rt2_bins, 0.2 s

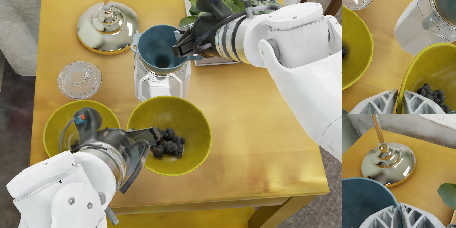R 651 99 152, 56 50 -66, 56 -81 -14, 5. L 435 195 146, 59 -23 -77, 25 -86 45, 5. Camera 144 178 835, 44 -7 -89, -4 -100 6

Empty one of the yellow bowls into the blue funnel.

0 128 127 128 128 128 128 255 132 142 144 129 127 133 255
